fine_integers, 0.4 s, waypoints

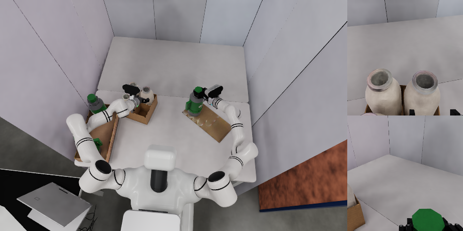R 615 -165 277, 69 53 -49, 61 -79 1, 46. L 550 185 235, 67 -13 -73, -19 -98 -1, 63. Camera -128 -49 1354, 46 2 -89, 9 -100 2
61506,-16491,27706,-23305,-7949,-13719,4592,55020,18550,23476,28445,-2829,11327,6270

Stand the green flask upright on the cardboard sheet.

61786,-16232,26623,-23212,-7829,-13844,81,55012,18552,23472,28449,-2816,11320,6320
